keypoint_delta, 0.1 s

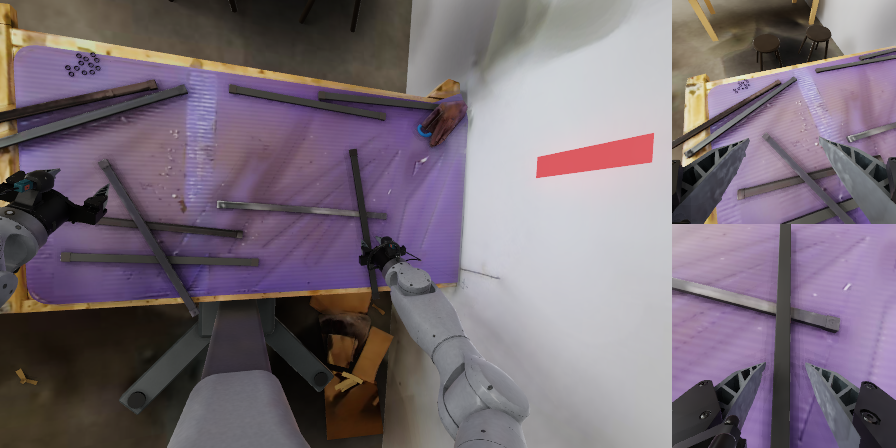R 382 939 -66, -8 89 46, 98 -1 19, 47. L -286 731 68, 18 81 56, 95 -1 -30, 83. Camera 967, 28 96 -2, 96 -28 0

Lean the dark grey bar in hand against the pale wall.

R498505501502499501494500500
